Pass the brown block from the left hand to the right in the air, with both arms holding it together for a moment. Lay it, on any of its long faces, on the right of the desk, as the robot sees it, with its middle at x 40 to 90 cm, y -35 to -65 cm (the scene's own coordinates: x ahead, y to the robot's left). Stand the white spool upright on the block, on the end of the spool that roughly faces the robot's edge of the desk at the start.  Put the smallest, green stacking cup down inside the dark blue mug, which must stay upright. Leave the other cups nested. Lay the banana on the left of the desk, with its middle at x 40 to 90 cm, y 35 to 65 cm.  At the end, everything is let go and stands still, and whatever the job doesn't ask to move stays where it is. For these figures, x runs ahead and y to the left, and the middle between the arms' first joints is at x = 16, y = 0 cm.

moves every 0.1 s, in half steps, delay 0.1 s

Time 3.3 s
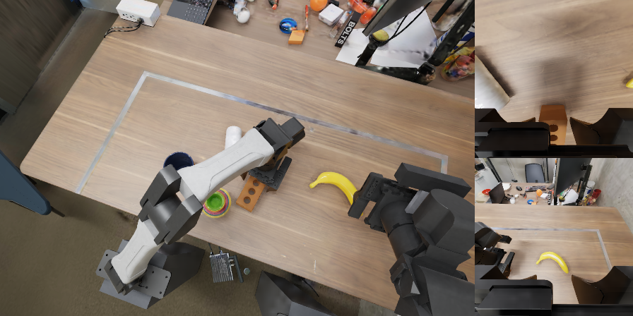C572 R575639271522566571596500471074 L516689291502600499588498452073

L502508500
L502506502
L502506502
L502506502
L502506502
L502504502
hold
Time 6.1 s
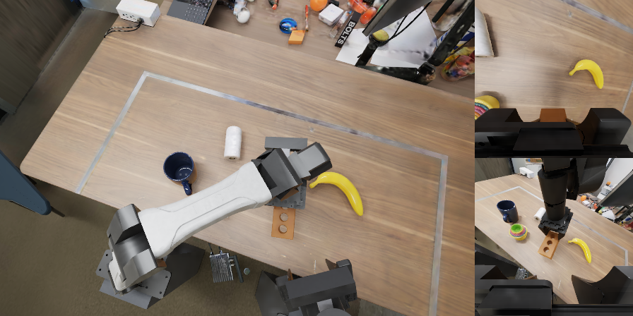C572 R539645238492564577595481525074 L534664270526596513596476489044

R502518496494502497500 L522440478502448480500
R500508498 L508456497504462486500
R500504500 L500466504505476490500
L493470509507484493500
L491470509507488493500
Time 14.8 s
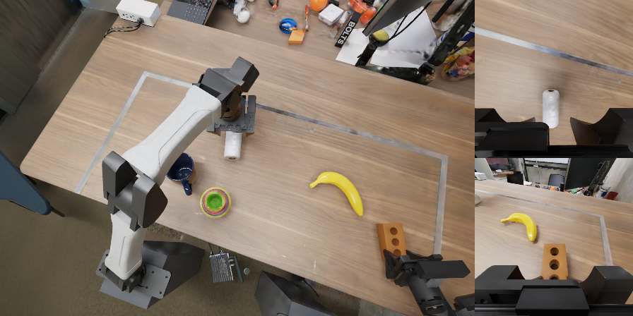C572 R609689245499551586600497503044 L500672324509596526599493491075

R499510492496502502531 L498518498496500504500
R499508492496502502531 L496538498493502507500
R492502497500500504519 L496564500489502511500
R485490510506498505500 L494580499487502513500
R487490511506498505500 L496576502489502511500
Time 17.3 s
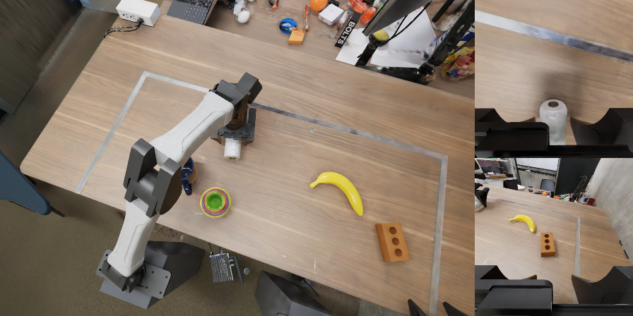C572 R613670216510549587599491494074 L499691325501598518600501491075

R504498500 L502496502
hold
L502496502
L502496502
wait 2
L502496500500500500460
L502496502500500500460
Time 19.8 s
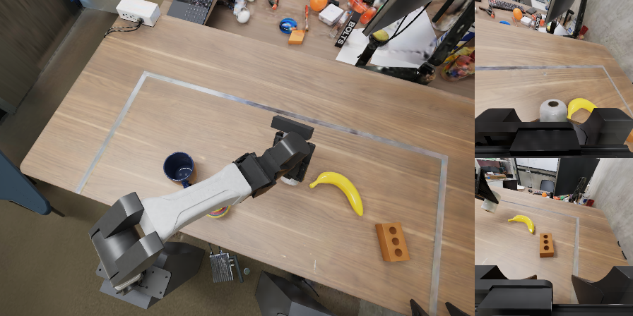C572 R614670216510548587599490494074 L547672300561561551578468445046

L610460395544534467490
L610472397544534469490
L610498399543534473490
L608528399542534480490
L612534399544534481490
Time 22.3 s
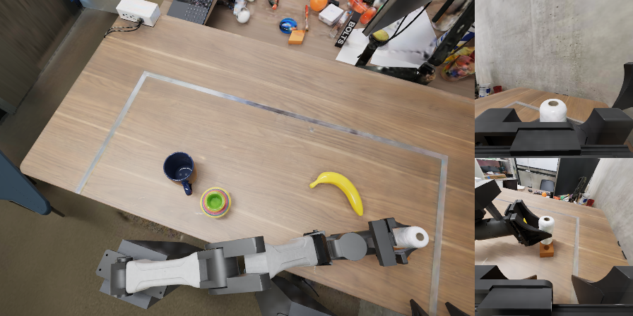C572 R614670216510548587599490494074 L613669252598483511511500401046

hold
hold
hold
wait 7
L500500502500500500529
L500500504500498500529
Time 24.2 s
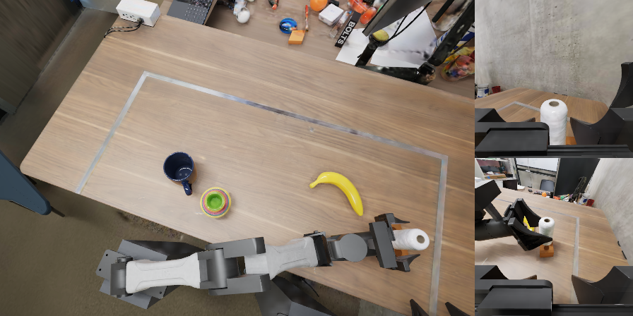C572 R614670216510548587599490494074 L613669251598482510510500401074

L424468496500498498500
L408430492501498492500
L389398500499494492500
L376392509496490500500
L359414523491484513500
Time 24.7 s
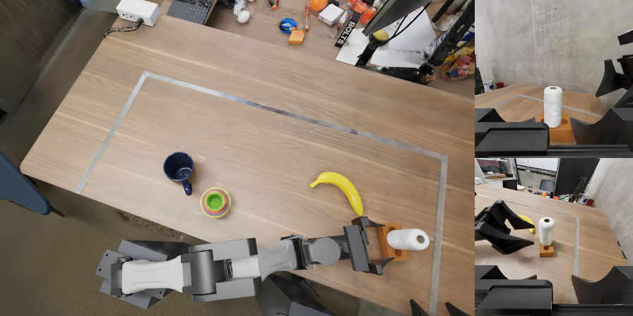C572 R614670216510548587599490494074 L596670249598486511511500401074

L348438532485478523500
L339460541483474528500
L336466551481470528500
L333468552479468528460
L334466550479468528460
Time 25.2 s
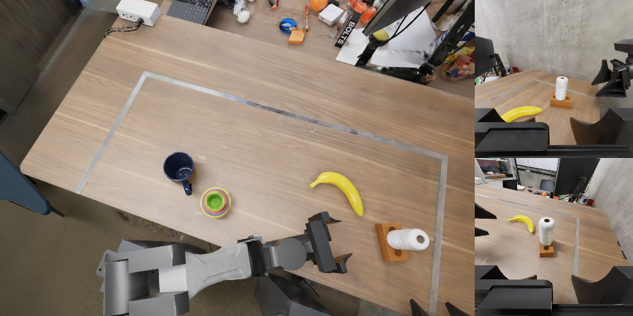C572 R614670216510548587599490494074 L565665253597512522522497403067

L334466546481470526460
L334470544481470524473
L334476542481470524495
L335484540481470526500
L337488539483470528500
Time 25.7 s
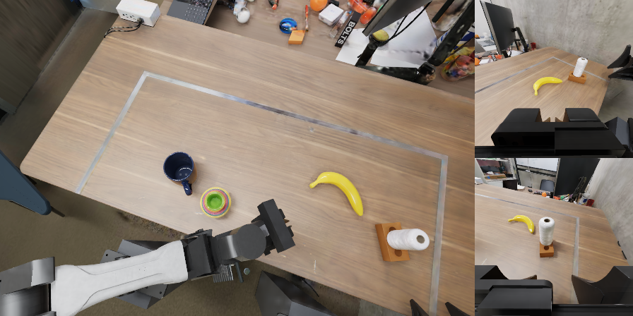C572 R614670216510548587599490494074 L531663261584542534540495408010

L337492537483472528500
L343494533485474527500
L350490530485476525500
L375484525488482519500
L397476523492488515500
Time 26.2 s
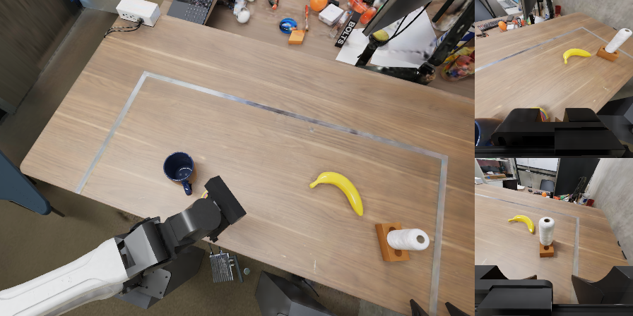C572 R614670216510548587599490494074 L494665268559569542560498420010

L430470517497494508500
L448474512500498504500
L473478505
L490480503504502496500
L498480500505504494500
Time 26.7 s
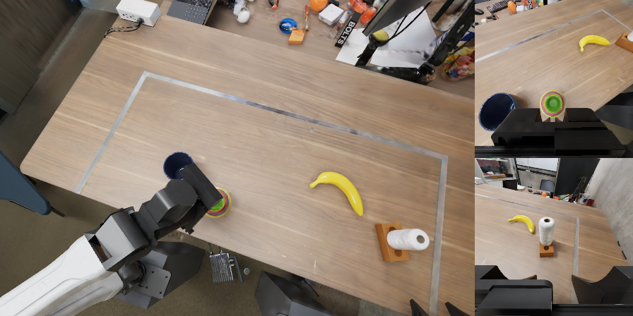C572 R614670216510548587599490494074 L481664271548577542565501424010

L498480500505502494500
L498482500505500494500
L498482500503500492500
L498484500503500494500
L498490500
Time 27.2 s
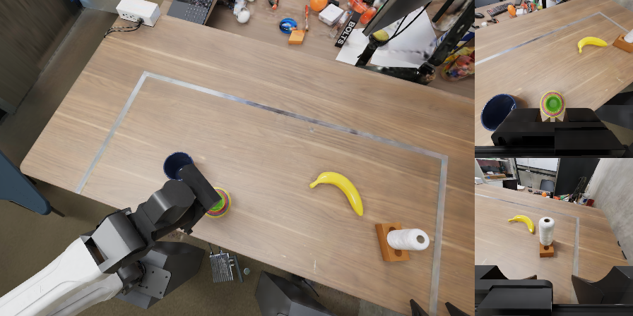C572 R614670216510548587599490494074 L481663271550575542564501423010

hold
hold
hold
L513510509
L528520519
L539538528496502504500
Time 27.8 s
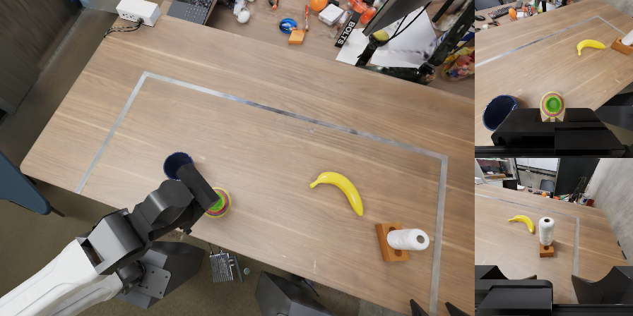C572 R614670216510548587599490494074 L482662272552574543564500423010

L537556526491502509500
L525558515489502513500
L513554507489500513500
L508544503491500511500
L506542503491500511500
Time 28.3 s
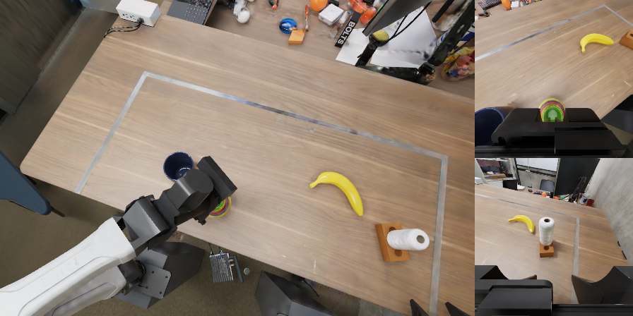C572 R614670216510548587599490494074 L487670276548579539563500423010

L504530500493500507500
L504520500
L506510503
L504510500
L504510500
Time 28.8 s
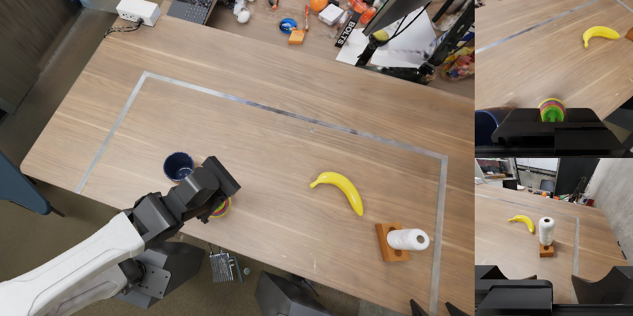C572 R614670216510548587599490494074 L487673276545581537563500423010

L502508500
L502506500
L500504498
hold
hold
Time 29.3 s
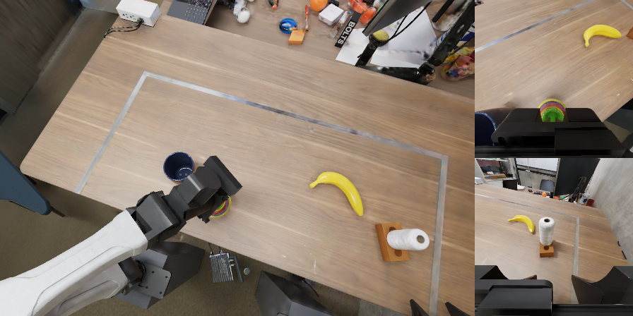C572 R614670216510548587599490494074 L488674277545582536563500422010

hold
L500502498500500500528
L500502500500500500528
L498502500500500500514
L498502498500500500512
L498502498500500500512
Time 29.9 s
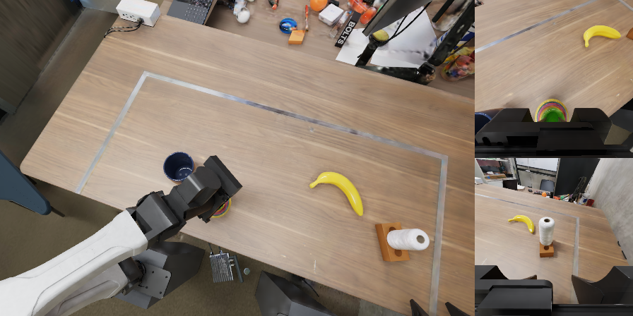C572 R614670216510548587599490494074 L488674277545581536563500422025

L498502498500500502512
L498480500505500494512
L498458500511500487512
L498432500519500478512
L496420498521500474512
L494422495521500474512
L493426493521500476512
L461436508510486485512
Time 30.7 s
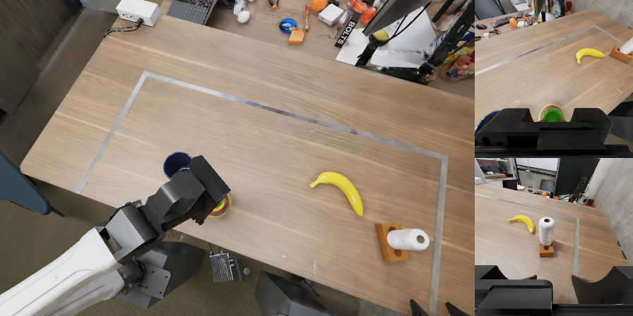C572 R614670216510548587599490494074 L488660277557568546563500422025

L431444521501472494512
L399458539489456507512
L390454550485448510512
L396458551487450511512
L410470547487456511512
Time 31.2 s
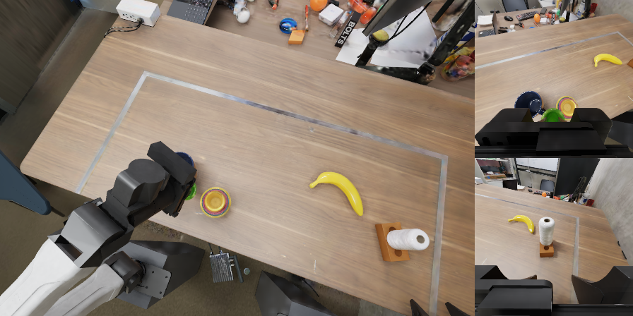C572 R614670216510548587599490494074 L470653282541573554580499440025

L434480533489468509512
L449484525493476507512
L472484517498486504512
L485486510500492502512
L493486507502496502512
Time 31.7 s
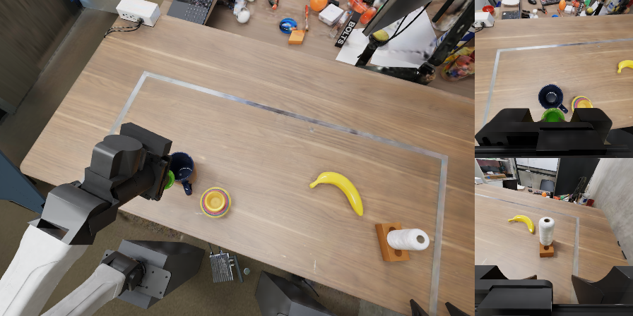C572 R614670216510548587599490494074 L458651287527579555590499457025

L493488505502498502512
L495488506502498502512
L495488506502498502512
L495490506502498500512
L494494503502498500512
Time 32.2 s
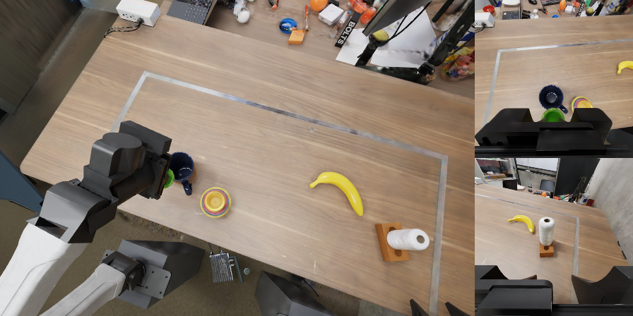C572 R614670216510548587599490494074 L458650287527579555590499457025

L496498502502498502512
L498498500502500502512
L500498500502500500512
L500498498500500500512
L502498498500500500512
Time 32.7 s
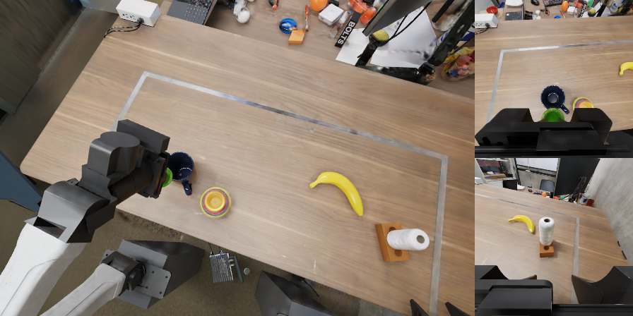C572 R614670216510548587599490494074 L457650288525579556591500458025

L502498498500500500512
L502500500500500500512
L502500500500500500512
L502500500500500500512
L514508522502502498512
L525516543502502496512
L532536558498502498512
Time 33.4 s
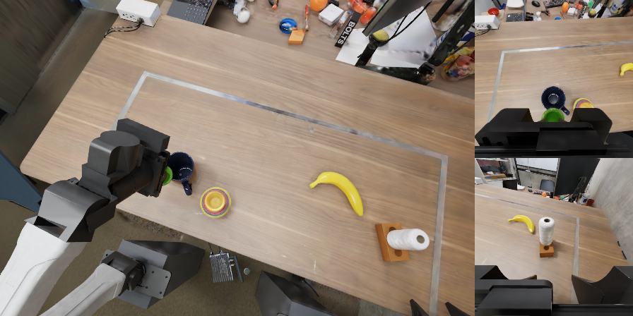C572 R614670216510548587599490494074 L458649290526578557591500459025

L534556556490502501512
L524570535481502506512
L512576515473502509512
L508570505475502509512
L508562503479502508512
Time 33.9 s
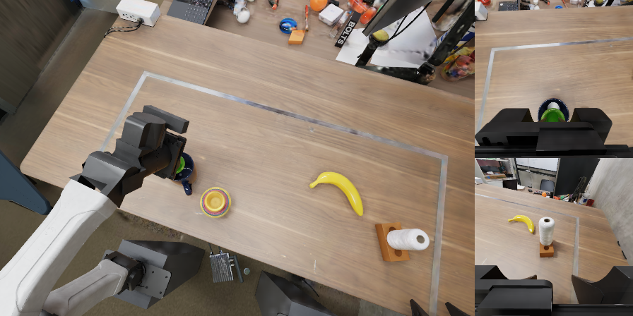C572 R614670216510548587599490494074 L462661299522584550591501459025

L508554503481502506512
L508552503483502504512
L508552503485502504512
L508550503485502504512
L506550501483502504512
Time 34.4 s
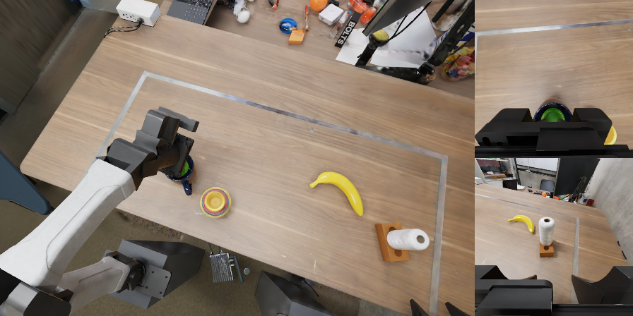C572 R614670216510548587599490494074 L463671300517590539591501458025

L508550501483502504512
L508534501490502501512
L508516503496502498512
L508506501500502498512
L506504501498502498512
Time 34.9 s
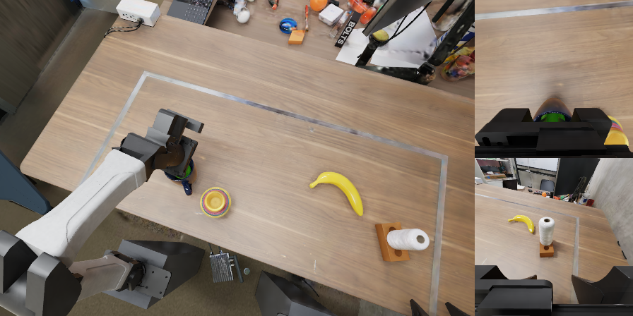C572 R614670216510548587599490494074 L463678300514594532591501458025

L506506501498502498512
L506506501498502498512
L506506499498502498512
L504504498498502498512
L504504498498502498512
L502504498498502500512
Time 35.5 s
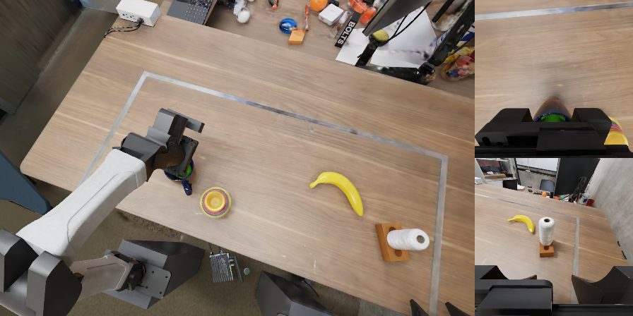C572 R614670216510548587599490494074 L463678300515593532591500458025

L500502498500500500512
L500500498500500500512
L500500498500500500512
L500500498500500500512
L498500498500500500512
L498500498500500500496
hold
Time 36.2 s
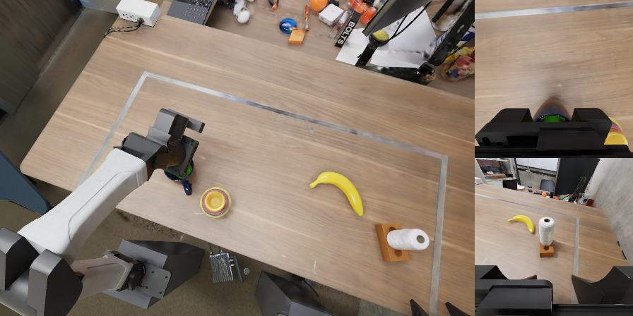C572 R614670216510548587599490494074 L463678300515594532591499458025

hold
hold
hold
hold
hold
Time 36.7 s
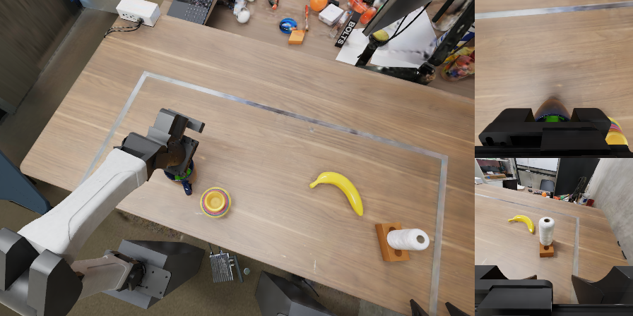C572 R614670216510548587599490494074 L464678300516594532591499458022

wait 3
L500474498508500497491
L500448498517500492491
L497412494530500487500
L494394485534500484500
L492390479536500484500
L494394479536502482500
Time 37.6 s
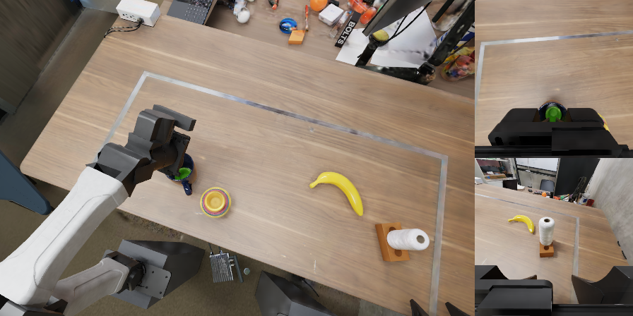C572 R614670216510548587599490494074 L464663300523584548591499458012

L548436483530522485500
L600476487523544488500
L642520487515560496540
L649550484508564501540
L652562486506566505540
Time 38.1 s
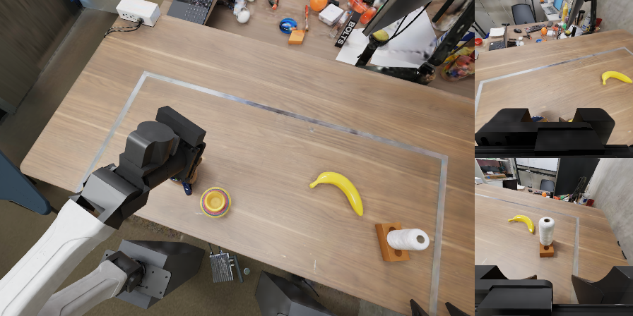C572 R614670216510548587599490494074 L481649299547566559578501437037

L650564486505568507518
L650558486508570505505
L656546491512572503500
L663526496516574498500
L669516498519574494500
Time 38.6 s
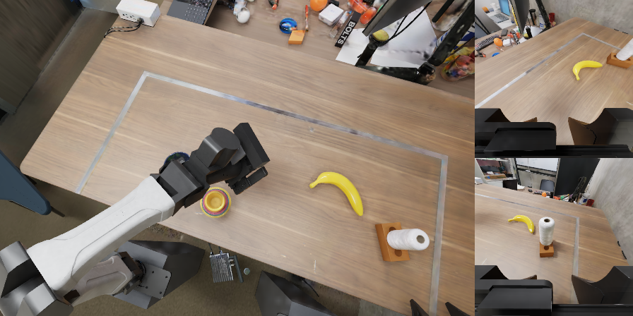C572 R614670216510548587599490494074 L513662297568565535542506409066

L669518496519576494500
L670524494519576494500
L668526494519576492500
L664528494519576492500
L644526492517568494500
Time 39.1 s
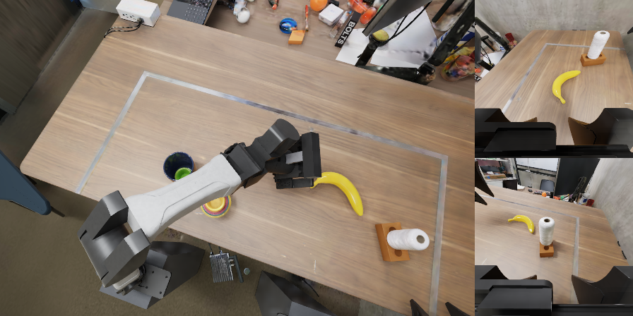C572 R614670216510548587599490494074 L547668296580560505495515401066

L628524492517562492500
L597518492513548491500
L575514496511538493500
L542510499507524495500
L526510501506514497500
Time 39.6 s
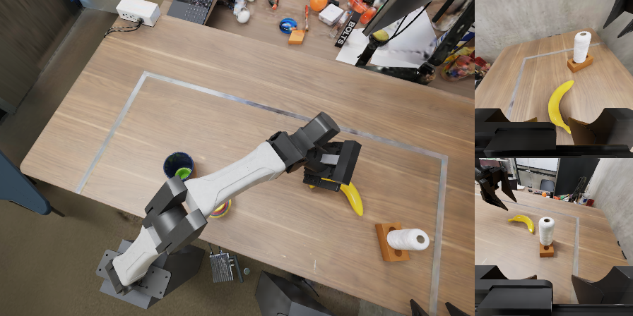C572 R614670216510548587599490494074 L568671295579558482464522409066

L512512499502506498500
L510516501
L508518501
L508518501
L508516501
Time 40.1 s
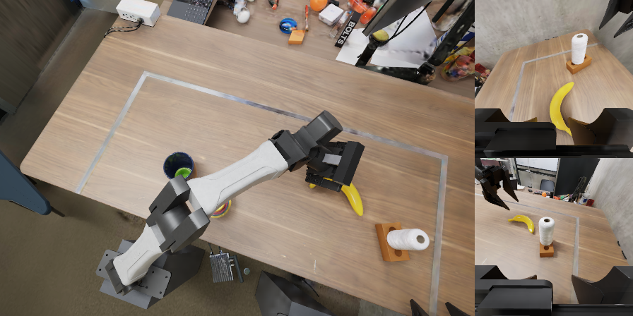C572 R614670216510548587599490494074 L569671295580557480461524411066

L506512501
L504504500
L502496502
L502494502
L502496502
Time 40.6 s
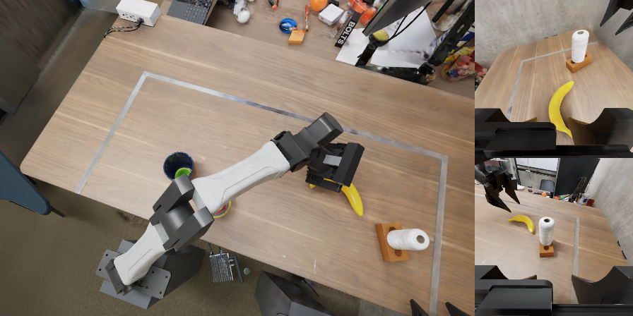C572 R614670216510548587599490494074 L570673295579558480460523411066

hold
hold
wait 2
L511518495496504498500
L519536492492508495500
L527560489489510493500
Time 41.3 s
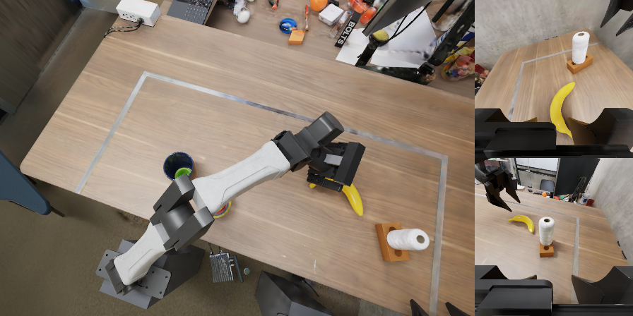C572 R614670216510548587599490494074 L572673295580556479460525412066

L530576485485512492500
L526572485485510492500
L522564484485508494500
L517544488487504495500
L513534489486502496500
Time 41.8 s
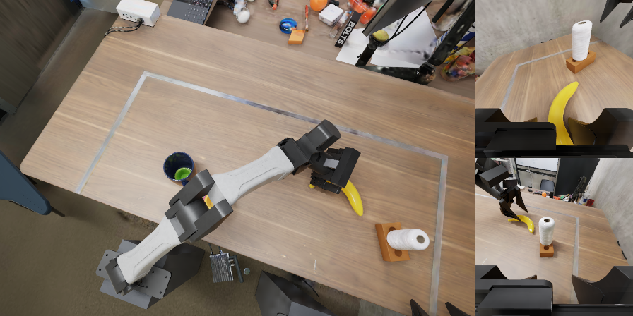C572 R614670216510548587599490494074 L578686295583548472456525414066

L507520491488500499500
L501510492490500501500
L501502494492498501500
L500500496
hold
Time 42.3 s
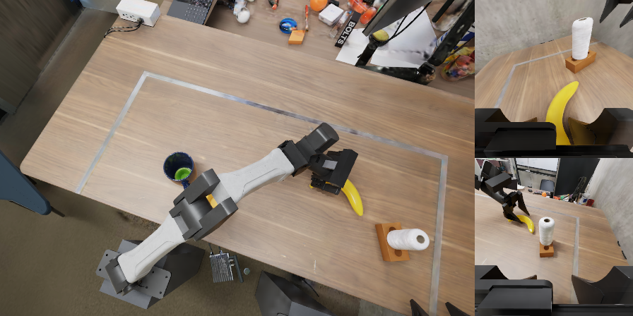C572 R614670216510548587599490494074 L580689294583546469456523413066

L498502496
L498502496
hold
hold
hold
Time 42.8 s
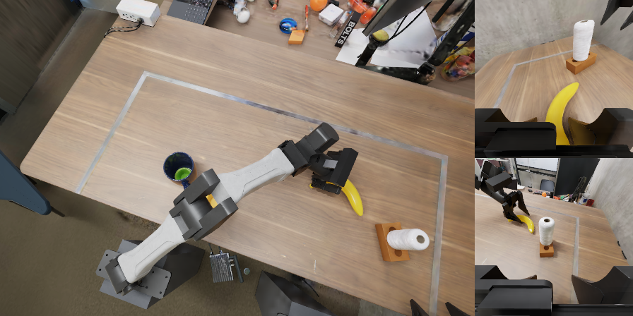C572 R614670216510548587599490494074 L580689294584545469457521412066

hold
L498502498502502500460
L498502500502502500460
L498502500500502500460
L498502500502500500468
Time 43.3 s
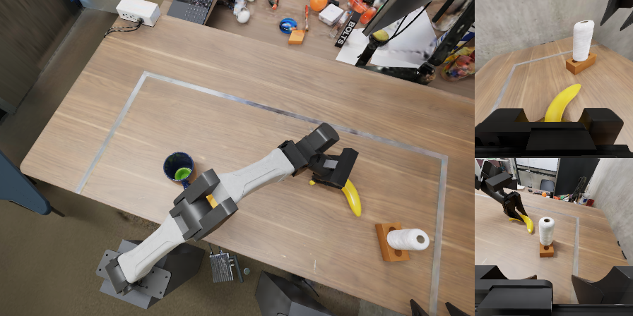C572 R614670216510548587599490494074 L580689294584545469457520412032

L498502500502500500470
L498504500500500500470
L498502502500500500470
L500478502502500496490
L502454502505500492490
L496416504507498491490
L489378505507496487490
L441362524507488487490
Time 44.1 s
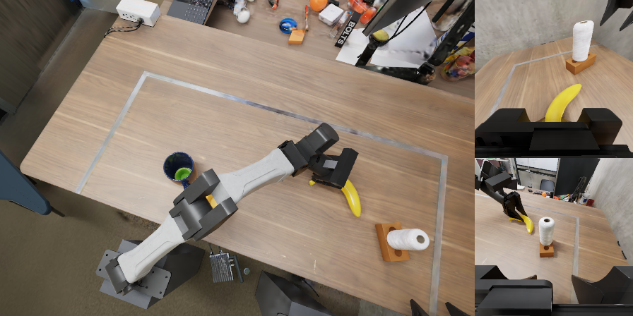C572 R614670216510548587599490494074 L580688293584545469456520412031

L397354545507480487490
L360366563507472489490
L342384585505468490490
L336406583503468494490
L339416571502470496490
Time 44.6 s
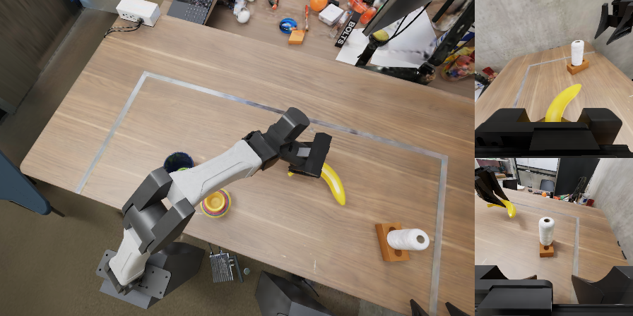C572 R614670216510548587599490494074 L557671300588543481468523408031

L342418561505474494490
L343416557507476495490
L339422557507476495490
L337430559509476495490
L337446557509476495490
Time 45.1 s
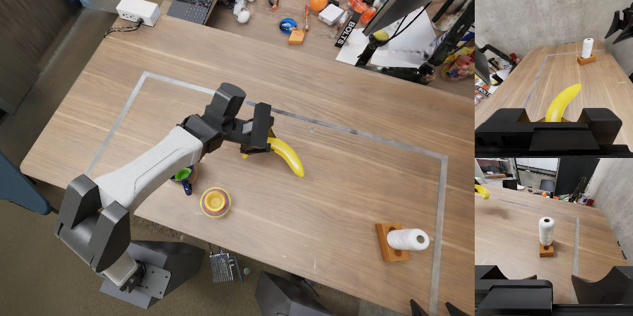C572 R614670216510548587599490494074 L524661314590545498488520403031

L337458555509476495490
L338472551508478497490
L338480549510478497490
L342490549512480497490
L342496549512480497490
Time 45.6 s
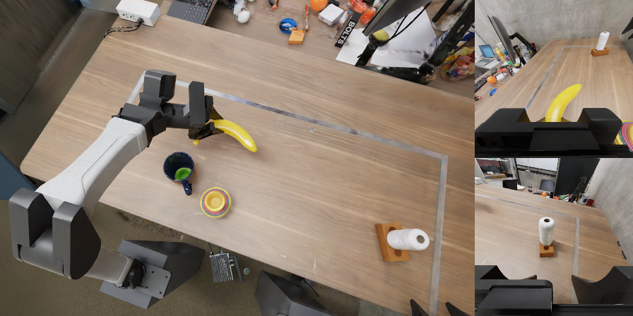C572 R614670216510548587599490494074 L490660326588545515507519402031

L344508549512480497490
L346520550512480499490
L348538550508482501490
L347548554506482501490
L346540564512480501490
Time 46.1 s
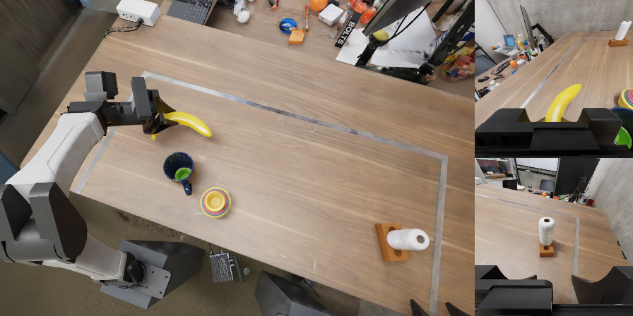C572 R614670216510548587599490494074 L457667335584545530525518405031

L344526569516480502490
L352520564514482504490
L358524563514482504490
L396534547512490503490
L428542532508496503490
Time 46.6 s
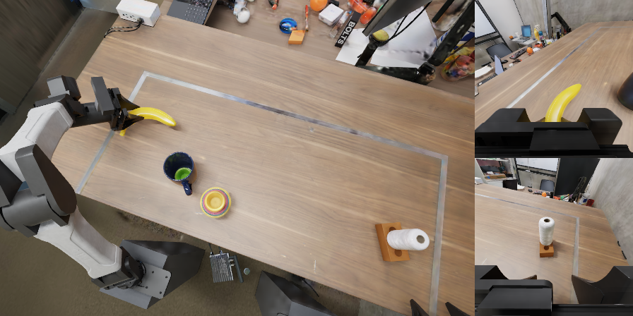C572 R614670216510548587599490494074 L427678346578546543539519410031

L462538520
L480528516506502503490
L482518514506502503490
L482514514506502503490
L482506514508500501490
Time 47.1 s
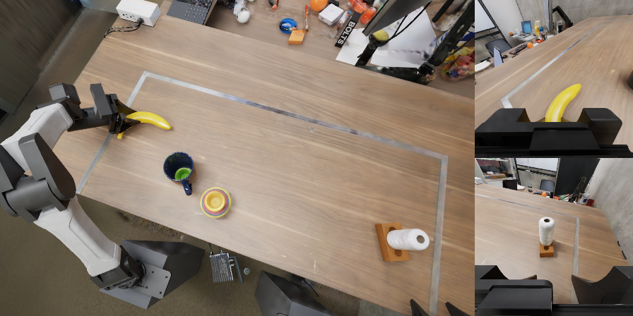C572 R614670216510548587599490494074 L422688347578546542538518409031

L482496514508500501490
L483496512
L483496510
L481496510
L481496510
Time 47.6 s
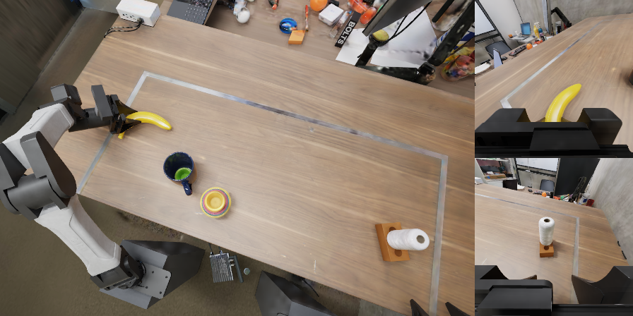C572 R614670216510548587599490494074 L422689348579545542537520409030

L483496506
L488496503
L494496501
L498496502
hold
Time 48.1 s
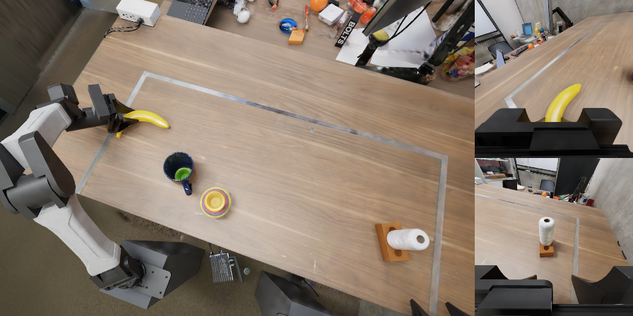C572 R614670216510548587599490494074 L420689349578545543538521410030

hold
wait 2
L500500500500500502537
L500500500500500502537
L500500500500500502533
L500498500500500500512
